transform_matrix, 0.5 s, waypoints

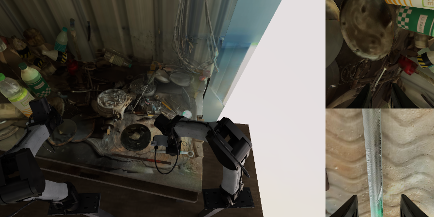R 223 -105 30, -1 2 -100, 99 -13 -1, 44. L 382 469 156, 69 36 -63, 47 44 77, 22. Camera -149 -49 940, 56 -1 -83, -3 -100 -1
right matrix: 0.135 0.991 -0.008 0.223 0.991 -0.135 0.018 -0.105 0.017 -0.011 -1.000 0.030; gripper: 0.044
left matrix: -0.551 0.472 0.689 0.382 0.825 0.435 0.361 0.469 -0.129 0.767 -0.629 0.156; gripper: 0.022

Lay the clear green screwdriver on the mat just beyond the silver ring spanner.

right matrix: 0.658 0.753 -0.002 0.277 0.753 -0.658 0.015 -0.123 0.010 -0.011 -1.000 0.078
left matrix: -0.551 0.472 0.688 0.382 0.824 0.436 0.361 0.469 -0.130 0.766 -0.629 0.156
